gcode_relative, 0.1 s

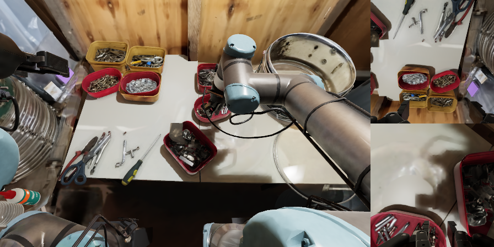R 443 -118 119, -5 8 -100, -52 85 10, 31. L 380 307 422, 48 -1 -88, 1 100 0, 87. Camera 74 10 762, 45 -3 -89, -2 -100 2

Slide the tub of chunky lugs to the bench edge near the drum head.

T1 G91 G1 X-3.6 Y1.7 Z-0.6 A0.0 B0.0 C0.4 S30.1
